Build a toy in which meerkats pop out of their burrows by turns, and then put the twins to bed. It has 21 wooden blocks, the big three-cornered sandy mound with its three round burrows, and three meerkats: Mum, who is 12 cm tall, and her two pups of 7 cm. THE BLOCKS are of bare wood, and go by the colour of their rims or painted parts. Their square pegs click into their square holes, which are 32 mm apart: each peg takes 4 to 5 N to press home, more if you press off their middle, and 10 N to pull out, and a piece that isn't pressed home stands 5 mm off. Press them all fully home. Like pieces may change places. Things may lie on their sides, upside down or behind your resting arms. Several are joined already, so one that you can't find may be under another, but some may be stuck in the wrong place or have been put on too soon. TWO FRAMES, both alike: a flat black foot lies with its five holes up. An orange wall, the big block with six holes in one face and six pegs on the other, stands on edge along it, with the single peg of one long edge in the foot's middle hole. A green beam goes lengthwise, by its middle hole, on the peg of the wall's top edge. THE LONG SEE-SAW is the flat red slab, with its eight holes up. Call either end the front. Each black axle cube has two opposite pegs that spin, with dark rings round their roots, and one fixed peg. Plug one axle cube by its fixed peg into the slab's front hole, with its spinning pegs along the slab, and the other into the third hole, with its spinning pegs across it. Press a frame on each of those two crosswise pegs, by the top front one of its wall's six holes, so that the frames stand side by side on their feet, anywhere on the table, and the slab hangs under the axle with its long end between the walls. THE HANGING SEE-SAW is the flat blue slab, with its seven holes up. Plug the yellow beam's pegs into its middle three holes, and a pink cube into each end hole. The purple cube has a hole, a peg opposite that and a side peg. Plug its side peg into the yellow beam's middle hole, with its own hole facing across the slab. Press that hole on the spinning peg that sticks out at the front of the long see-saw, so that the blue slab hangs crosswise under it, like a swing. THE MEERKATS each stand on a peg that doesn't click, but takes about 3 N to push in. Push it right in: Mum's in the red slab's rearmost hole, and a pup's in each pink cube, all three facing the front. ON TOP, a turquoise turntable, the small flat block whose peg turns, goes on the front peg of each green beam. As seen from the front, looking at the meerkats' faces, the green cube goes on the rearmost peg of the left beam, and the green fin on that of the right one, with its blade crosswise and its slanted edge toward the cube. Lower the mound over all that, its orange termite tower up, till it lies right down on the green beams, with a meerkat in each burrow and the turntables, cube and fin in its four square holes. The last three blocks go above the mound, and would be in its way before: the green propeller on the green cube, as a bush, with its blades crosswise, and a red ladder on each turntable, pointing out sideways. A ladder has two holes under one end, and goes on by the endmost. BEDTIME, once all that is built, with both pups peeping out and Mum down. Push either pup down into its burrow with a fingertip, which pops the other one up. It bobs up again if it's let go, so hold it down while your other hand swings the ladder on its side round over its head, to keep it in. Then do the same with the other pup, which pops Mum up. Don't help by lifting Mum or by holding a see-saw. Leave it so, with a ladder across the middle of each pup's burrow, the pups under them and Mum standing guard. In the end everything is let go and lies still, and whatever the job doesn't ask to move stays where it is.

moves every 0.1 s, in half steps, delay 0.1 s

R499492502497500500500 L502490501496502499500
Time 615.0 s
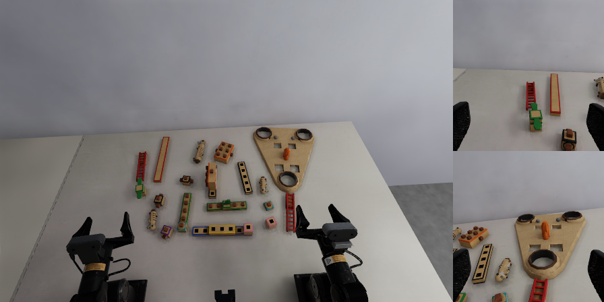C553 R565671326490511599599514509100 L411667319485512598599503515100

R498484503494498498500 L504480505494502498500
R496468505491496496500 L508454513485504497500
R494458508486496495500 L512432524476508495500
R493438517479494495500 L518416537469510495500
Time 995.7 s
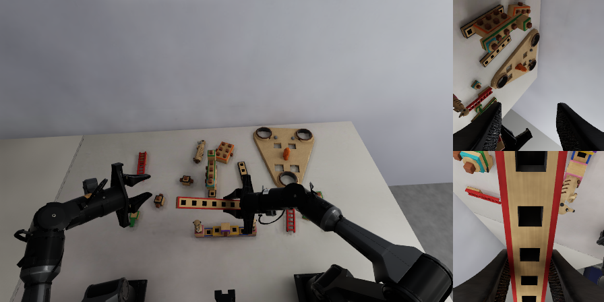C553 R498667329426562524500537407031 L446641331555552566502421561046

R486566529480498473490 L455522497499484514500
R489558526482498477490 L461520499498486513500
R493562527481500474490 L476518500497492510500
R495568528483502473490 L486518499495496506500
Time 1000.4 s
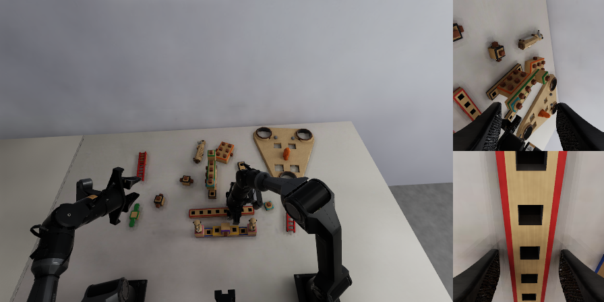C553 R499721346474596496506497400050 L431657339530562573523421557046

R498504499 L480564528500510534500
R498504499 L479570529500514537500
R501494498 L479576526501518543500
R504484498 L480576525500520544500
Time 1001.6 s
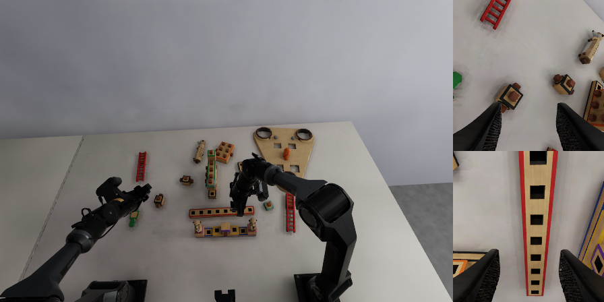C553 R503705349471596499503500400050 L424687348509572569579453539046

R537424517507508500500 L500534503501518526500
R542422518507510500500 L502534504502518524500
R544418517509510501500 L503534502501520526500
R547420514509512501500 L506538502502524528500
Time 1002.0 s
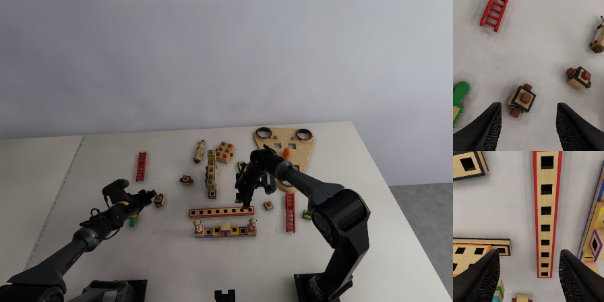C553 R508693352470595504499504400050 L423692348505572569589465530046

R545426510509510501500 L507540500502528531500
R533448506506508499500 L507530500501522523500
R519470504 L508530499502524524500
R512486501 L511532498503526530500
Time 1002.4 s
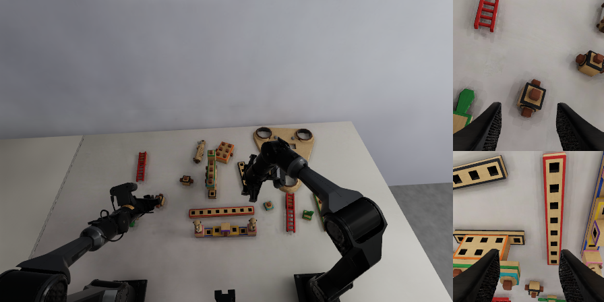C553 R513683354469594509494508401050 L424697348504572569596479517046

R509492501 L515538496504530532500
R509492501 L514536498503530530500
R509492501 L508526499503520520500
R509492501 L506520505502512511500
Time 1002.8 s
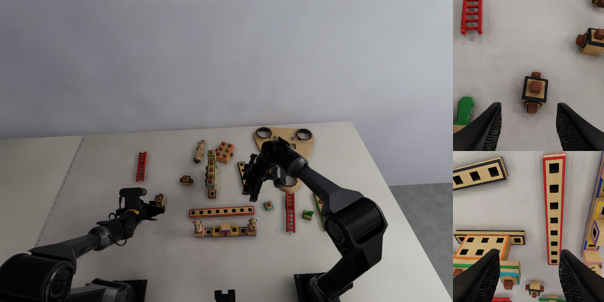C553 R513683353469595509494508401050 L426702347503571570600495500046

R509492501 L506518509501506506500
R509492501 L506518512
R507492500 L506518512
R504494501 L505516513500502500500
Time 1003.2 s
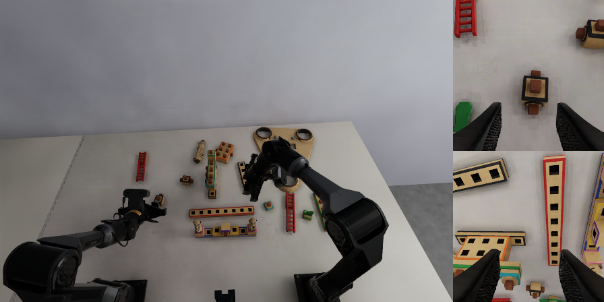C553 R514682354469595510493508401050 L426705348503570571600499496046

R502496501 L506514516
L505508513
L505502511
L503500510
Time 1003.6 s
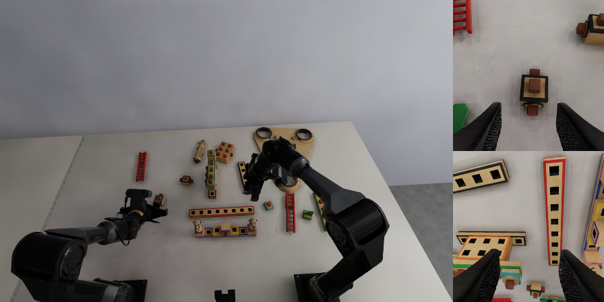C553 R514682354470595510493508401050 L426707349504571570600500495046

L501500508
L501500508
L503500507
L503500507
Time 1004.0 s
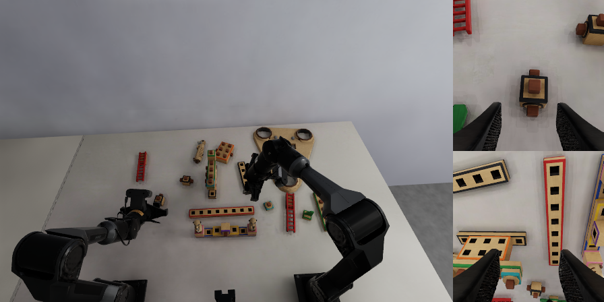C553 R514682354470595510493508401050 L427707349504571571600500494046

L503500507
L503500507
L501500508
L501500508
L503500507
L503500507
L506504516500504497500
L510508524500510497500
L513516534501510498500
L512524538501506498500
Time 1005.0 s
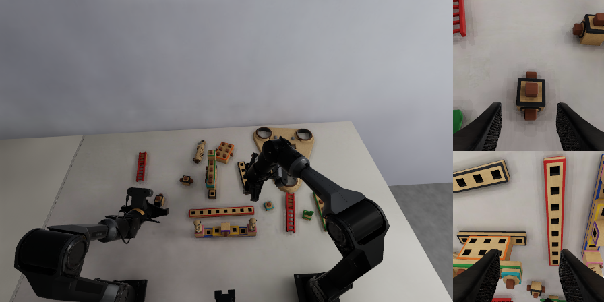C553 R515682354470595510493508401050 L428708351507571570600500490046

L506528539
L503524537
L504520532
L502514524
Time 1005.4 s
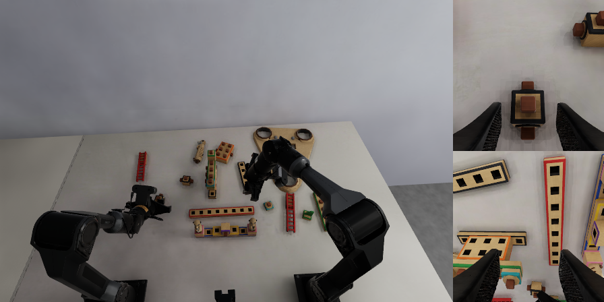C553 R515682354470595510493508401050 L429713356508571570599501488046

L503512520
L503512520
L503512520
L502510518
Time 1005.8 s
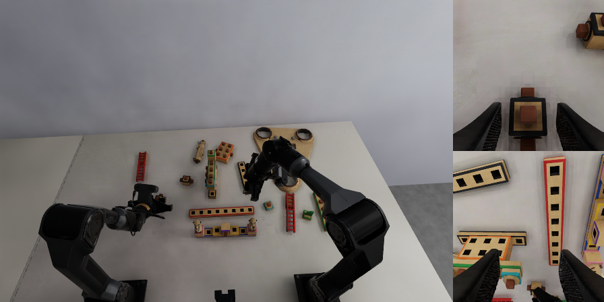C553 R515682354470595510493508401050 L429715358508571570599501488046

L503508517
L503510517
L502508514
L502504511
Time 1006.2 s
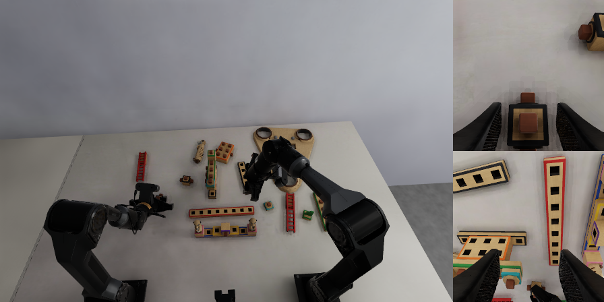C553 R515682354470595510493508401050 L429716359508571570599501488046

L501502508
L501500508
L501500508
L500500507
L501502506
L501502506
L501502506
L501502506
L501502506
L501500506
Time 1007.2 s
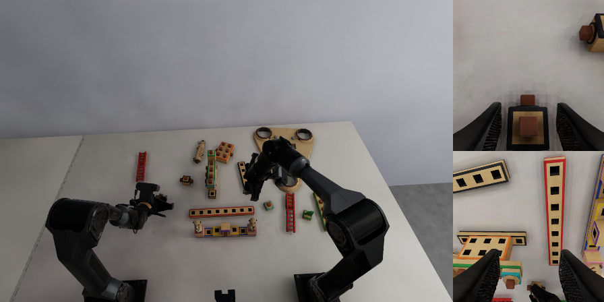C553 R515682354470595510493508401050 L429717360508571570599500488046

L501500506
hold
hold
hold
